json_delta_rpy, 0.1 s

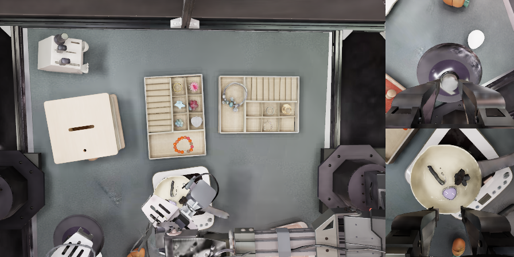R -54 43 105, -5 3 -100, -66 -75 2, 29. L -108 255 147, 0 1 -100, -82 57 1, 25. Camera 211 39 868, -7 -7 -99, -1 -100 7

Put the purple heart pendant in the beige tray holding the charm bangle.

{"right": {"position": {"x": 0.2, "y": -0.7, "z": -8.2}, "grip": 0.67}, "left": {"grip": 0.00}}
